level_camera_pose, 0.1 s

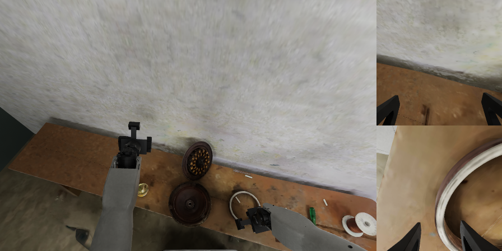R 311 1027 131, 0 100 0, -21 0 98, 43. L -236 730 433, -9 62 78, 99 13 1, 89. Base. Camera 1063, -1 82 57, 100 1 0
R578757283500600500479500598043 L441683358491562578599513501089 B500500500

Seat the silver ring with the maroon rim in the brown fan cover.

R577759282500600500479500598040 L441682358
